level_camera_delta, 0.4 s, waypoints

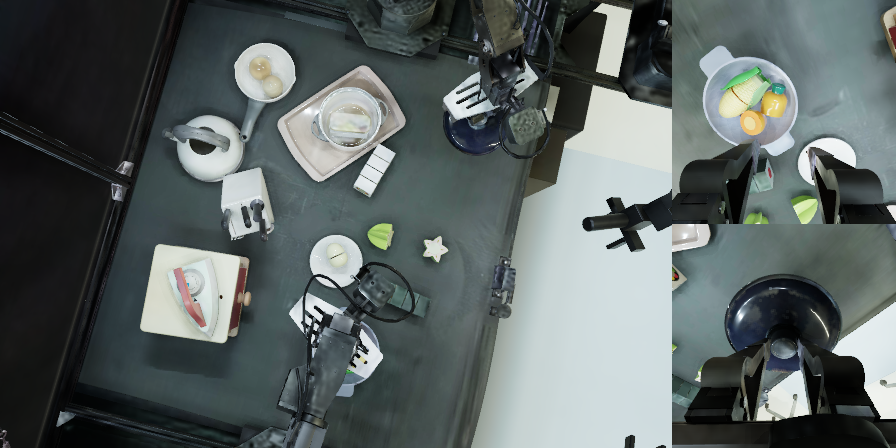R 250 956 288, 11 97 -22, 89 0 45, 25. L -8 943 -84, -2 100 -2, -77 0 63, 41. Camera 1082, 0 99 10, 100 0 0

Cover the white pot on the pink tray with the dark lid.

R430493507500516499475 L500492506503500499501
